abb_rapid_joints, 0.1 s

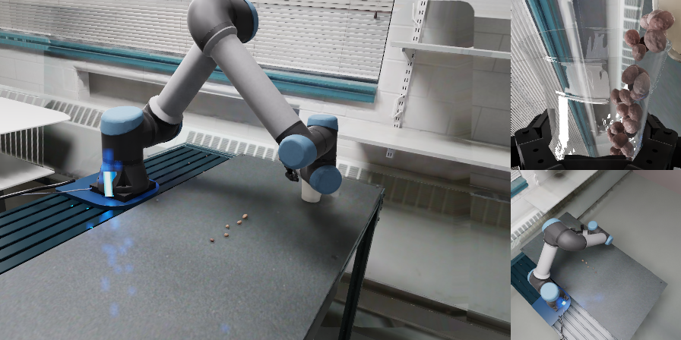R joints -183 -53 94 -48 -43 284, 412 297 154, -64 76 -8, -7 -17 -98, 70. Camera 820 -839 532, -39 85 -35, 89 45 9
MoveAbsJ [-182.6,-53.0,93.8,-47.8,-42.8,284.4], vmax, fine, tool0;
g_MoveTo 70.0;

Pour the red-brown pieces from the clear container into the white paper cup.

MoveAbsJ [-182.3,-52.8,93.0,-46.8,-42.6,287.3], vmax, fine, tool0;
g_MoveTo 30.0;
